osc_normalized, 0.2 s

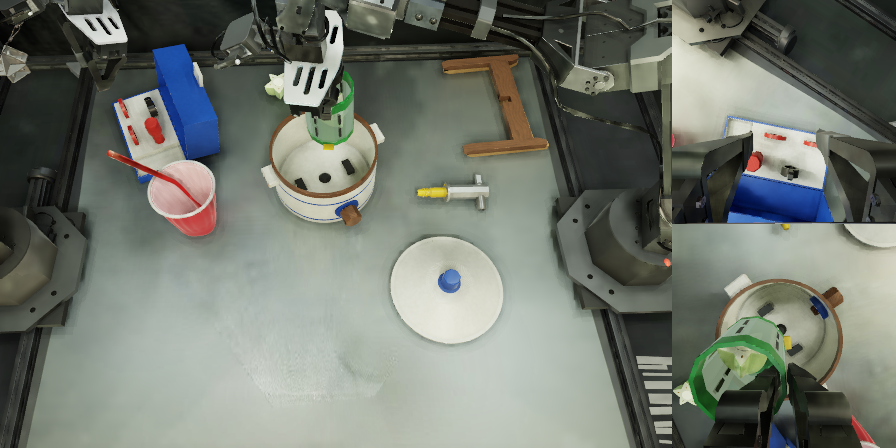R 145 -10 194, 0 -3 -100, -98 20 -1, 4. L 248 333 167, -25 37 -89, 83 56 1, 49. Camera -317 -14 778, 44 -1 -90, -3 -100 0

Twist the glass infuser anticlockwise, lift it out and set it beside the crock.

[0.142, -0.052, 0.002, 0.001, 0.004, -0.010, 1.00, 0.000, 0.000, 0.000, 0.000, 0.000, 0.000, -0.84]
